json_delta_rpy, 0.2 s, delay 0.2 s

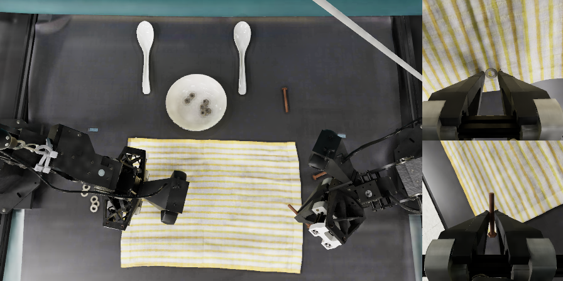R -105 -155 112, -19 56 -80, 75 -45 -49, 4. L -59 172 13, -1 -1 -100, -98 19 0, 14. Camera -162 6 797, 27 1 -96, 2 -100 -1

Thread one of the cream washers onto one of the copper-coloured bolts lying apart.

{"right": {"position": {"x": 14.1, "y": 24.0, "z": 0.9}, "rotation": {"roll": 6.5, "pitch": -2.6, "yaw": 1.0}, "grip": 0.00}, "left": {"position": {"x": 3.7, "y": -3.2, "z": 22.6}, "rotation": {"roll": 0.0, "pitch": -0.3, "yaw": 0.7}, "grip": 0.00}}
